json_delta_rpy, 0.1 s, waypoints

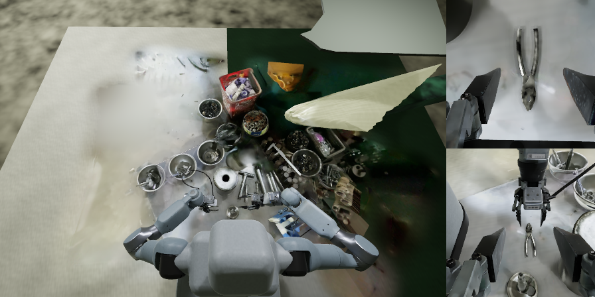R 258 -68 352, 1 85 -53, 100 0 1, 50. L 275 116 121, 0 -24 -97, -100 0 0, 61. Camera 60 46 1557, 41 -1 -91, -1 -100 1

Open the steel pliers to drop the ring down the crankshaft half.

{"done": true}
